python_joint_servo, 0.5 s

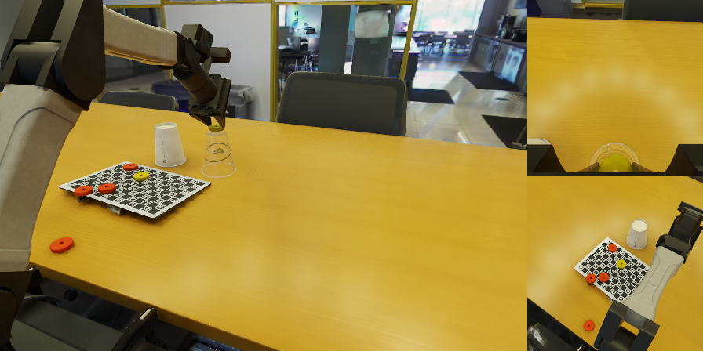R joints 4 130 117 -26 0 0, 602 47 131, 77 6 -64, 8 -100 0, 35. Camera -82 -365 377, 83 34 -45, 38 -93 0
arm.servo_j([0.076, 2.277, 2.033, -0.447, -0.005, 0.001])
arm.gripper.move(0.035)

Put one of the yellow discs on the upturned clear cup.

arm.servo_j([0.076, 2.277, 2.033, -0.447, -0.004, -0.001])
arm.gripper.move(0.052)
